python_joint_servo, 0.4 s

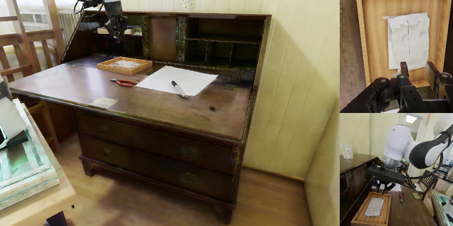R joints -27 17 55 -124 -24 143 112, 540 267 140, 16 7 -98, 92 36 17, 26. Camera 42 -672 302, 58 67 -47, 76 -65 1
arm.servo_j([-0.477, 0.302, 0.953, -2.163, -0.421, 2.499, 1.961])
arm.gripper.move(0.026)

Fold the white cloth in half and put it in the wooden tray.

arm.servo_j([-0.484, 0.290, 0.958, -2.176, -0.415, 2.500, 1.958])
arm.gripper.move(0.025)
